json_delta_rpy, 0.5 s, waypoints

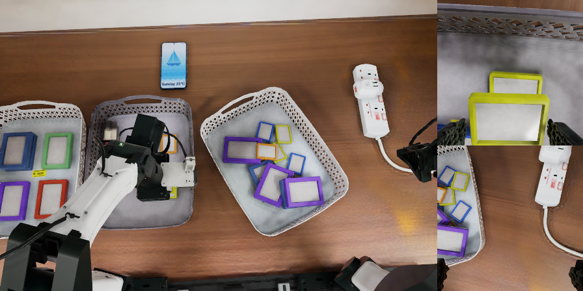R 241 -373 262, 53 23 -82, 25 -96 -11, 88. L 252 155 63, 9 -15 -98, -100 0 -9, 57. Camera 16 28 905, 36 -1 -93, -4 -100 -1

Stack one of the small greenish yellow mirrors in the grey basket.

{"right": {"position": {"x": 0.0, "y": 0.1, "z": -0.5}, "rotation": {"roll": -0.2, "pitch": -0.1, "yaw": -0.2}}, "left": {"position": {"x": -1.0, "y": -0.8, "z": -17.5}, "rotation": {"roll": 1.2, "pitch": 2.8, "yaw": 0.1}, "grip": 0.19}}
